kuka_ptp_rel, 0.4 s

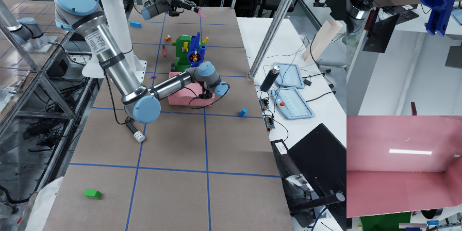R joints 57 -57 81 -157 196 40, 523 -233 181, -37 79 -48, -93 -32 19, 49. L joints -26 -129 -114 -140 -59 138, 500 -17 507, 79 -61 -12, 55 78 -31, 14. Camera 420 -1132 1012, -3 57 -82, 100 5 0

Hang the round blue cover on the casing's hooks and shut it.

R: PTP_REL {A1 -4.97, A2 -4.99, A3 5.49, A4 -4.42, A5 17.45, A6 -6.50}
R: GRIP(8.4)
L: GRIP(0.2)
